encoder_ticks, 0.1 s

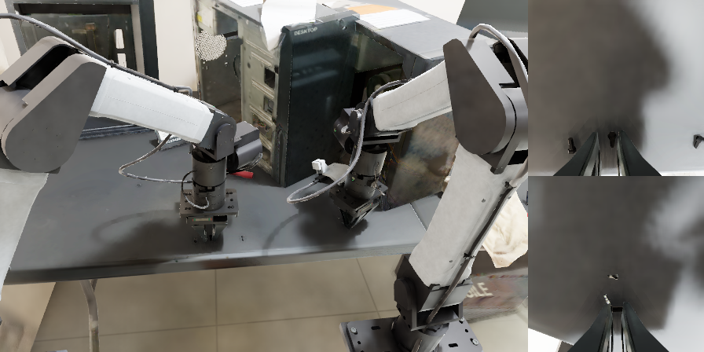R joints 6 92 49 -46 2 -25, 250 -290 22, 2 -3 -100, 51 -86 3, 10. L joints -53 123 89 -57 -1 -52, 244 -2 13, 0 2 -100, 0 -100 -2, 16. Camera -259 -1 553, 77 -15 -62, -14 -99 7
2112,3092,2602,1522,2065,1765,10,1450,3451,3064,1398,2038,1451,16

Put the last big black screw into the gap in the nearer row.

2114,3077,2625,1478,2051,1767,0,1452,3437,3122,1331,2041,1446,15
